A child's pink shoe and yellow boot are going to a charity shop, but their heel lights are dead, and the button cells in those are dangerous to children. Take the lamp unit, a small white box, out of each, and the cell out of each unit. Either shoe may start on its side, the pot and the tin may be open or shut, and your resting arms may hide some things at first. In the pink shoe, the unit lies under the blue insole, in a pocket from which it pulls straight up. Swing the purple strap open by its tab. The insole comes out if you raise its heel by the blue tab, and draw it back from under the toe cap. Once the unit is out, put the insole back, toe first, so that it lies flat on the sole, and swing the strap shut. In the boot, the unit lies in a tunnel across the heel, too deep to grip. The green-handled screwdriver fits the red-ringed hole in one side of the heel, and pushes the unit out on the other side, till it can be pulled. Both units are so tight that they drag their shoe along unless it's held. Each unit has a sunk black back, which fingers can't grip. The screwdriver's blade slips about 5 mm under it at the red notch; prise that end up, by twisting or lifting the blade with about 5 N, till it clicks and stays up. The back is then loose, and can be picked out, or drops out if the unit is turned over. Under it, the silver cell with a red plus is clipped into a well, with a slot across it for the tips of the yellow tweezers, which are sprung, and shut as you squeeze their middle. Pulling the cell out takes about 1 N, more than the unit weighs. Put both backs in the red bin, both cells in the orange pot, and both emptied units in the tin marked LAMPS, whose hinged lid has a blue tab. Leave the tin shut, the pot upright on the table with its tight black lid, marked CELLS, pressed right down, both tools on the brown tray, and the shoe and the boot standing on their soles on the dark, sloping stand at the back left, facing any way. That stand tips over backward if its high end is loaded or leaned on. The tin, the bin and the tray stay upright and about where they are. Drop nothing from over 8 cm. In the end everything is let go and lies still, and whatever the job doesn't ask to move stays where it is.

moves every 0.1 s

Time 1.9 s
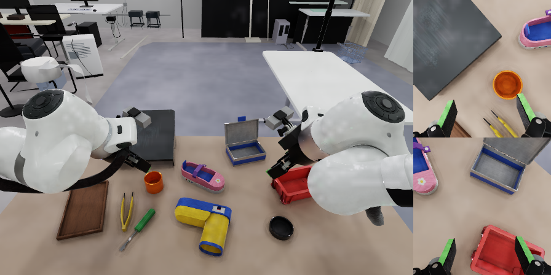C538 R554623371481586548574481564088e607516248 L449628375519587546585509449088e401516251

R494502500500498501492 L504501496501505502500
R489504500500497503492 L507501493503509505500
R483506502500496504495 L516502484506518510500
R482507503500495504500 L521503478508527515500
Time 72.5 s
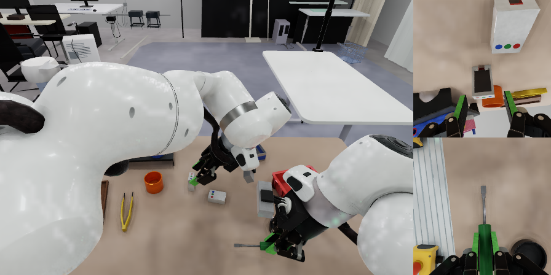C538 R540638317464593503509500600019e641524246 L491639372438578506491500400058e454546288

L504504503502499526500
L502502503501499518500
L502499503501500511500
L500495503500500504500
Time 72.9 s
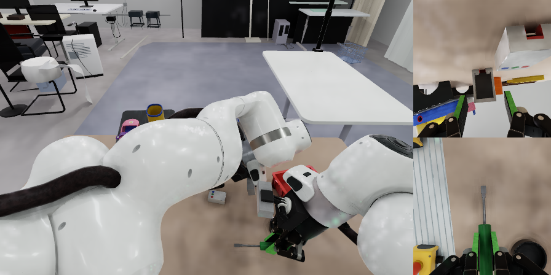C538 R540638317464593503509500600019e641524246 L492640373418557507491500400058e466566291

L499497501
hold
hold
hold
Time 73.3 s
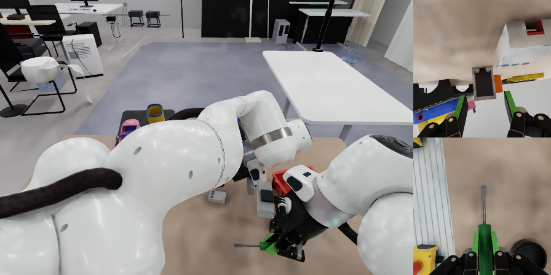C538 R540638317464593503509500600019e641524246 L492640373418557507491499400058e467567291

hold
L497505501
L495510501
L494512501
L495509500
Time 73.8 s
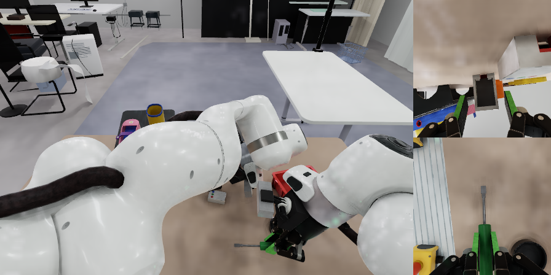C538 R540638317464593503509500600019e641524246 L490644373418557507491499400058e466566291

L498503500501500499460
L499501500501500499460
L500500499500500500460
L500500499500500501460
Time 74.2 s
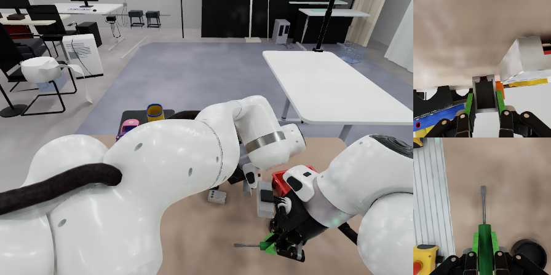C538 R540638317464593503509500600019e641524246 L490644374418557507491500400034e466565291

L500494499500500500466
L500487499500500499466
L501485494499500492466
L502489488499500486490
